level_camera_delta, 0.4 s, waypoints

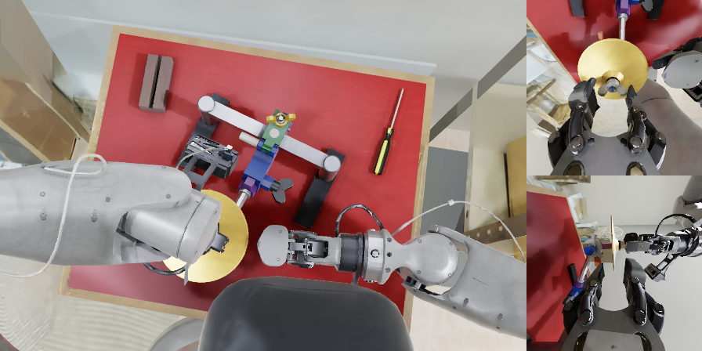R 1 1042 68, -100 1 8, -1 -100 0, 35. L -93 1005 85, 4 100 1, 91 -3 -41, 48. Camera 1255, 0 99 17, 100 0 0

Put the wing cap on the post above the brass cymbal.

R500500500500500500501 L500500500500500500511
